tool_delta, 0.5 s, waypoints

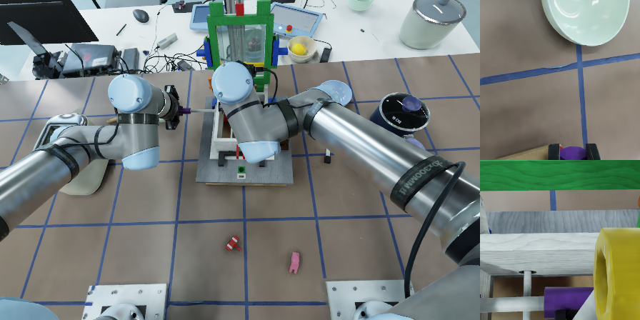R -25 592 440, 3 89 45, 100 -1 -4, 18. L -240 603 460, 1 86 51, 3 -51 86, 19. Camera 795, -5 91 41, 100 6 0

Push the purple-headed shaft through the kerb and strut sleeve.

R500500500500500500482 L494500501500500500481
